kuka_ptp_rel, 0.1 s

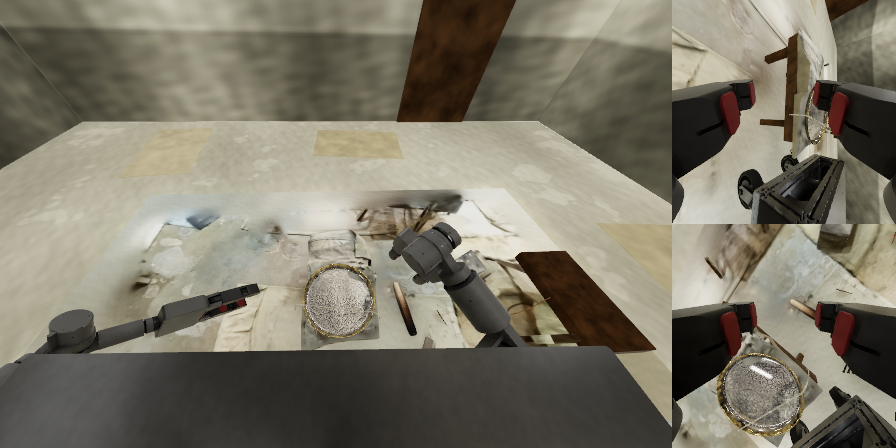R joints 124 -102 53 85 -9 -106 -94, 593 -311 444, 37 -14 -92, -75 -63 -21, 106. L joints -68 -56 94 -88 -103 43 23, 507 331 361, 52 -67 -54, 2 -62 79, 106. Torso joints 276. Base. Camera 137 -1 1209, 67 -3 -74, -2 -100 2

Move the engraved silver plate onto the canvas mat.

R: PTP_REL {A1 0.28, A2 -0.07, A3 0.10, A4 -0.14, A5 0.15, A6 -0.37, A7 0.79}
L: PTP_REL {A1 -0.40, A2 -0.56, A3 -0.55, A4 1.65, A5 -1.10, A6 1.79, A7 1.39}
